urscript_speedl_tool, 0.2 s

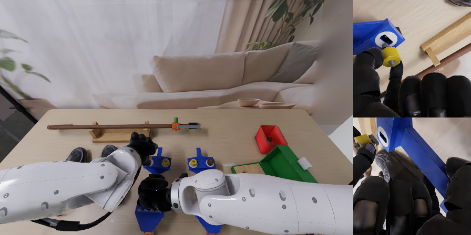R -88 546 172, -12 97 21, 98 15 -15, 26, tips -11 -130 202, 8 -165 202, -4 -124 119, -5 -129 104, 21 -117 96. L -104 506 281, 27 96 2, -4 -1 100, 19, tips -13 143 202, 7 164 190, -4 128 108, 4 136 94, 15 128 80. Camera 622, -1 72 70, 100 1 0

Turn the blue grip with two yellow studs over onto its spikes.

speedl(in_tool([0.000, 0.000, 0.000, 0.00, 0.00, 0.00]), a=5) # right
rq_move(255) # right
set_thumb([0.000, 0.000, 0.000]) # right
set_index([0.000, 0.000, 0.000]) # right
set_middle([0.000, 0.000, 0.000]) # right
set_ring([0.000, 0.000, 0.000]) # right
set_little([0.000, 0.000, 0.000]) # right
speedl(in_tool([0.007, 0.006, 0.028, 0.04, 0.04, -0.03]), a=5) # left
rq_move(255) # left
set_thumb([0.000, 0.000, 0.000]) # left
set_index([0.000, 0.000, 0.000]) # left
set_middle([0.000, 0.000, 0.000]) # left
set_ring([0.000, 0.000, 0.000]) # left
set_little([0.000, 0.000, 0.000]) # left
